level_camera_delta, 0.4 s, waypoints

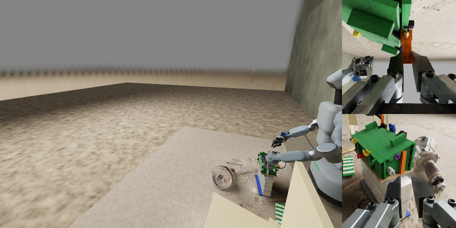R 1132 888 1740, -79 23 -56, -60 -13 79, 15. L 882 864 1448, 28 49 83, -95 1 31, 11. Camera 1219, 0 28 96, 100 0 0

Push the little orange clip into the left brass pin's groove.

R500500500500500500501 L500503500500500500489
